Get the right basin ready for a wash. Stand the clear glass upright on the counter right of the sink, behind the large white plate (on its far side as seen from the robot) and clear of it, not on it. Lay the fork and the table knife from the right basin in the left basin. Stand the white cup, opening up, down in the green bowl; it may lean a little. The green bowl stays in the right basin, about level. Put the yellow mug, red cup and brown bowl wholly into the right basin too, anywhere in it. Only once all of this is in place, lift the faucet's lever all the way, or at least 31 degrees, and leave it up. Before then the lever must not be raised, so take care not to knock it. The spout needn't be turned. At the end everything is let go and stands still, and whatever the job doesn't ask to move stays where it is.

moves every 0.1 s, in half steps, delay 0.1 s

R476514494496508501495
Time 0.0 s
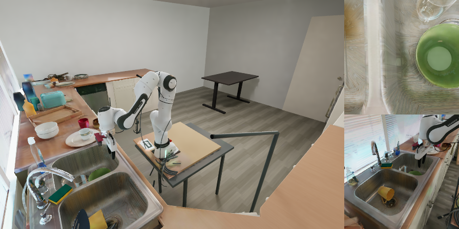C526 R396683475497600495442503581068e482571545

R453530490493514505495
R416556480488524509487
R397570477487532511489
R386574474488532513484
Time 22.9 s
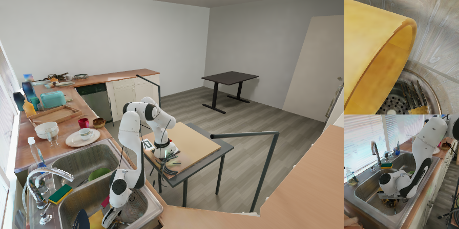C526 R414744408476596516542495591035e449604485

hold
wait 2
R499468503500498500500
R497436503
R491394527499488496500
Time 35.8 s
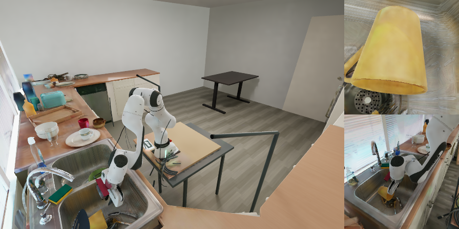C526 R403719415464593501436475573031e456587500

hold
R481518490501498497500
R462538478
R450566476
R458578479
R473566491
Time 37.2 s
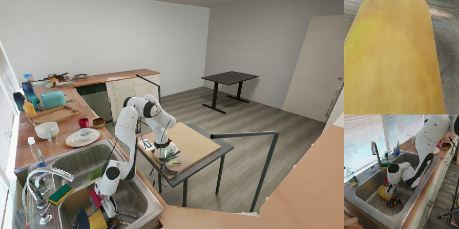C526 R392737412465594500435475572011e449598490

R501444502
R500418500
R500416500498500501491
R501452497497500499491
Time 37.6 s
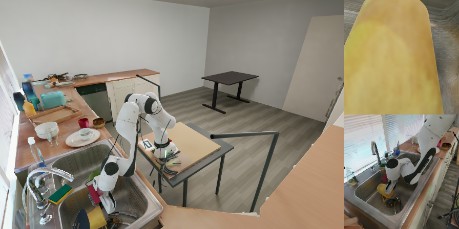C526 R392726412465593502435474571010e450594494

R502484499497500499491
hold
R498496494
R497492493
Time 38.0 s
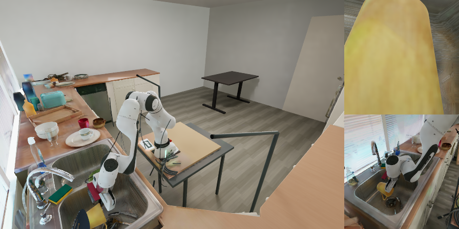C526 R392723413465594502435475572010e451592497

R498492494
R499494496
hold
hold
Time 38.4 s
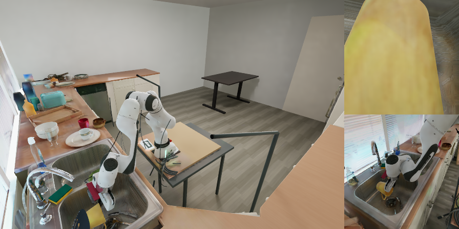C526 R392722412465594501435475572010e451591497

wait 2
R495474515
R489448528500498500491
R481410552499494498491
R480394561499492496491
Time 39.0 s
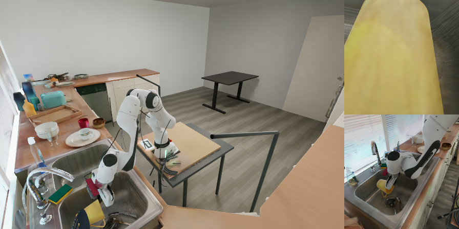C526 R390715416464593500434475571010e452587503

R475388571497492497491
R472388574497492497491
R463404584499492496491
R453414592499492496491
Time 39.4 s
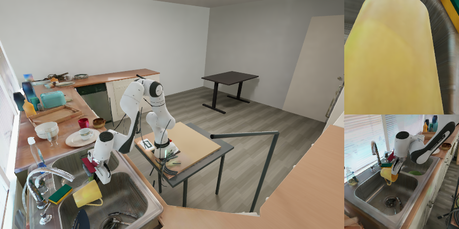C526 R384692430466594496430477568010e458577521

R439438600499492496491
R432452604499492496491
R425476607499494496491
R420490605497494497491
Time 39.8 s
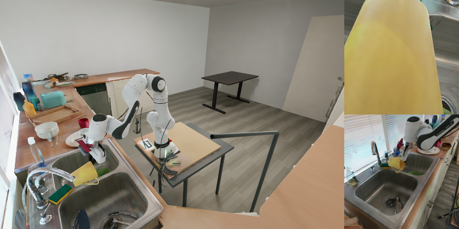C526 R370679452467594494426479564010e463573535

R414522594497494497491
R409542581497494497491
R411580548497492497491
R412602522497492497491
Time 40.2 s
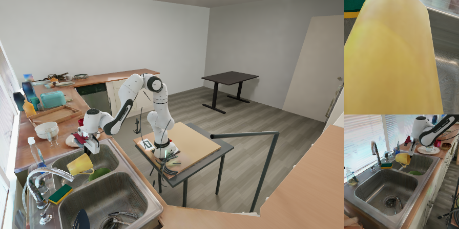C526 R353684472470595492424481562010e458574536

R424620496497492499491
R429622486497492499491
R440618482496494500491
R443616485495494498491
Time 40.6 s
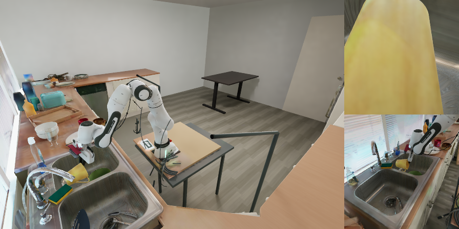C526 R338709473471595489420483557010e440583522

R462602491
R479590491
R495572491
R497564493
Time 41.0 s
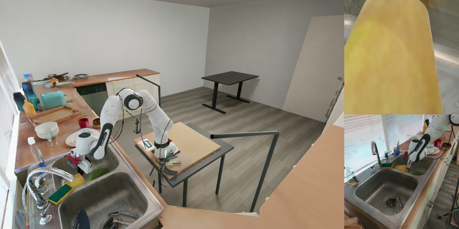C526 R332729472472595487419484556009e426595515

R495544498
R495526498
R497508497500500500523
R499506498500500500523
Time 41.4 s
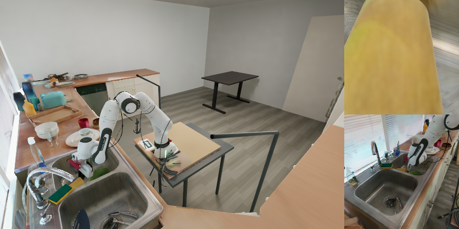C526 R332737471472595487419484556012e422600513

R499506498500500500517
R500508500
R500508500
R500508500
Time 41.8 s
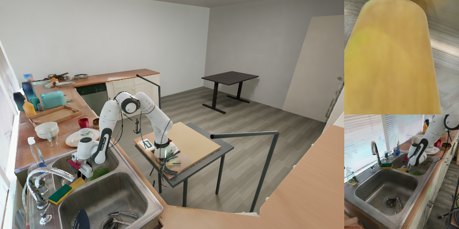C526 R332737471472595486419484556030e422600513

R500504500
hold
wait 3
R510470505
R518440508
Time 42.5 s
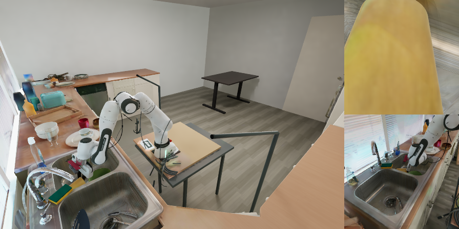C526 R332737471472595486419484556030e423599513

R520408537503508497500
R517400562507518495500
R505404592508528493500
R501408600508534493500
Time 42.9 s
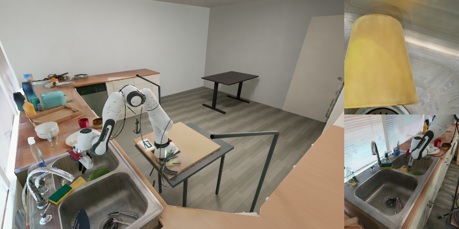C526 R334720480473596491424485563031e432588519

R496410608510536492500
R495408607510534492500
R498408603509534490500
R497406606507536489500
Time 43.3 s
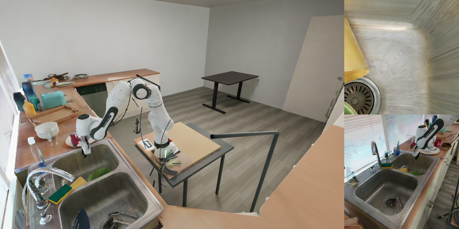C526 R333701502478597502441485580031e443580529

R495408607507536489500
R496408602507534489500
R494410605507534489500
R496408602505536490500
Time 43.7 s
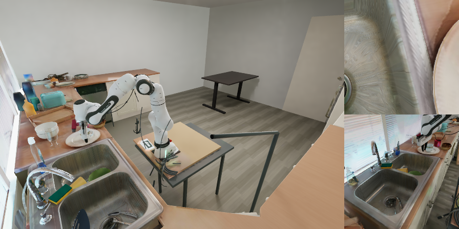C526 R332682523487599510463486592031e449576537

R495418594503532490500
R496428581503526490500
R497452555502520493500
R496464542502514495500
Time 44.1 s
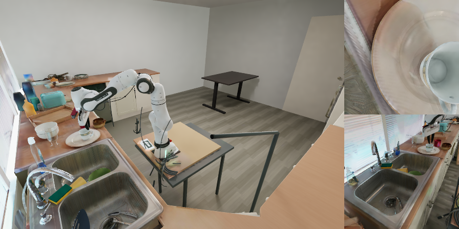C526 R331666541496599513482486597031e450575541

R499486520501508497500
R499496509
hold
hold
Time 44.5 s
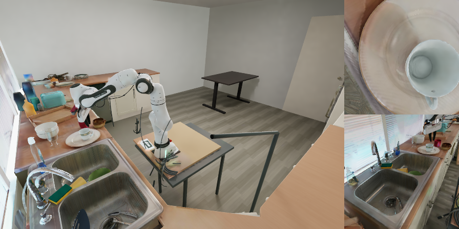C526 R331663545498599514487486598031e449575542

hold
hold
R482512492
R463526482
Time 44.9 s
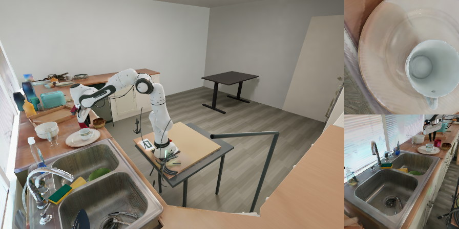C526 R330663545498599514487486598031e448576541

R440548471
R430558467
R449564485
R474564499
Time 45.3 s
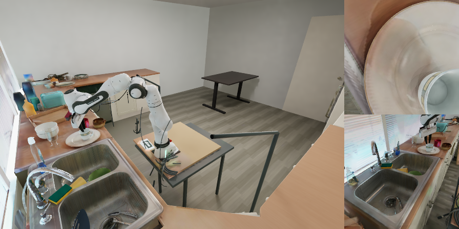C526 R319673539498599515487485598031e438581534

R497556510
R500548506
R499528503500498500469
R498508501500498500469
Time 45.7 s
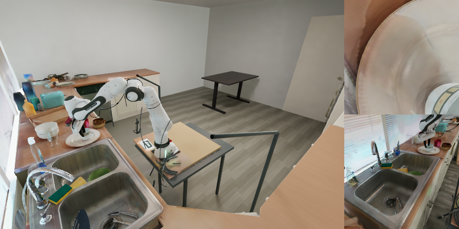C526 R318684540498599514487485598024e433584532

R500494500500500500483
R504498499500500500495
R500500500500500500495
R500498500500500500495
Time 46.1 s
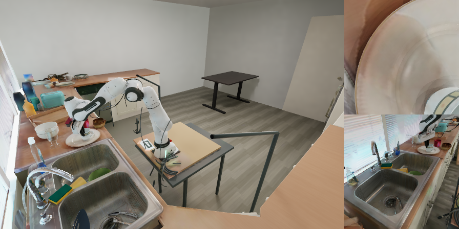C526 R317685540498599514486485598005e433584532

R501466502
R500438500
R503418501
R503424501
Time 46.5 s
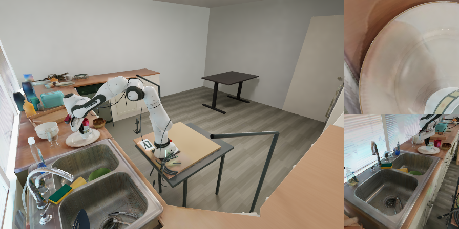C526 R317676540498599514486486598005e434583533

R501462502
R500490500
R501508502
R498504501
